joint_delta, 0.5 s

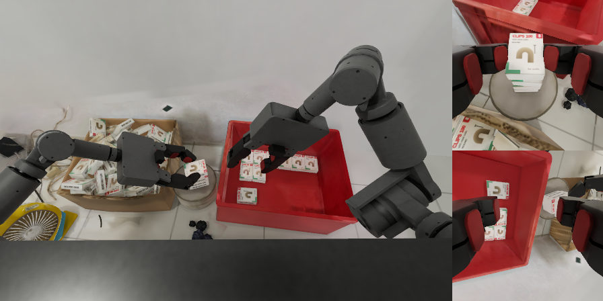R joints 148 -102 55 79 43 -109 55, 523 -71 320, 8 39 -92, -3 92 39, 106. L joints -103 -70 119 -98 -58 65 49, 559 131 222, 20 -71 -68, -97 -24 -4, 38. Torso joints 45. Base. Camera 138 1 968, 57 0 -82, 0 -100 -1

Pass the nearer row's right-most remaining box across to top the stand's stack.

L504497500508500492511490 B500500500
